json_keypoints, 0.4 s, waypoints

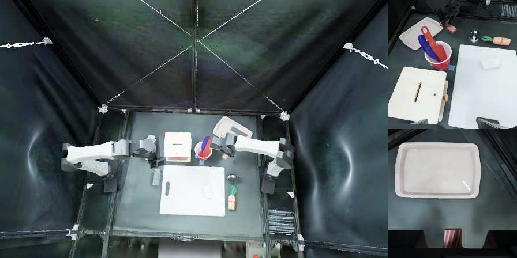R 115 -211 118, 37 -22 -90, -54 -84 -2, 21. L 43 136 244, 11 -72 -68, -99 -13 -2, 74. Camera -280 -17 1398, 38 0 -92, 1 -100 1
{"right": {"points": [71.2, -184.7, 226.3, 126.4, -193.8, 118.2, 104.0, -228.4, 117.5]}, "left": {"points": [30.5, 223.0, 325.8, -3.3, 130.1, 243.2, 89.7, 142.1, 244.9]}}

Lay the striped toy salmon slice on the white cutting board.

{"right": {"points": [-25.8, -146.9, 208.5, 23.6, -158.7, 99.4, 15.4, -176.9, 99.4]}, "left": {"points": [30.5, 223.0, 325.7, -3.4, 130.2, 243.1, 89.6, 142.1, 244.7]}}
